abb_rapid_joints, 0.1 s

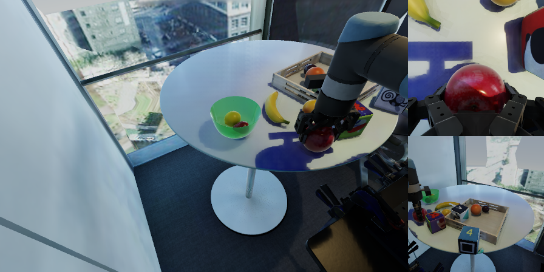R joints -184 -92 137 -135 -90 22, 370 111 35, -1 0 -100, -43 -90 0, 72. Camera 150 525 463, 66 -24 -72, -42 -90 -9
MoveAbsJ [-183.7,-91.5,136.8,-135.0,-89.9,22.1], vmax, fine, tool0;
g_MoveTo 72.1;

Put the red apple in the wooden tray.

MoveAbsJ [-183.7,-93.1,135.6,-132.3,-89.9,22.1], vmax, fine, tool0;
g_MoveTo 32.6;
